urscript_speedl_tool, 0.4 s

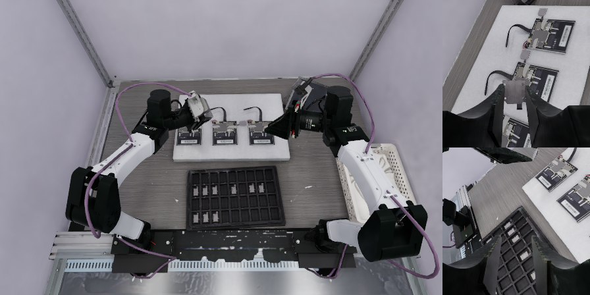R 132 676 457, -92 21 34, 40 50 77, 33. L -63 737 551, 84 27 47, 38 34 -86, 24. Camera 963, -2 87 50, 100 2 0

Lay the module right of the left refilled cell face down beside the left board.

speedl(in_tool([-0.089, 0.140, -0.088, -0.20, -0.74, -0.82]), a=5) # right
rq_move(163) # right
speedl(in_tool([-0.172, -0.106, 0.152, -0.66, -0.71, 0.01]), a=5) # left
rq_move(218) # left
